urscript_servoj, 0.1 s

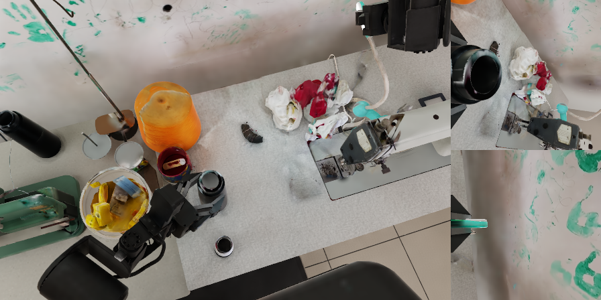R joints 104 -105 -110 -105 -116 42 -51, 546 -398 299, 67 -17 -72, -13 -98 11, 9. L joints 7 48 -29 -139 27 34 -13, 313 21 156, 42 -79 -45, -88 -47 0, 61. Camera 157 31 822, 33 -10 -94, -29 -96 0
servoj([1.8077, -1.8272, -1.9161, -1.8284, -2.0268, 0.7304, -0.8953]) # right
rq_move(234) # right
servoj([0.1211, 0.8431, -0.4998, -2.4181, 0.4777, 0.5994, -0.2296]) # left
rq_move(109) # left

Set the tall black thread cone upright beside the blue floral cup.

rq_move(255) # right
servoj([0.1211, 0.8460, -0.4928, -2.4300, 0.4851, 0.6075, -0.2267]) # left
rq_move(206) # left
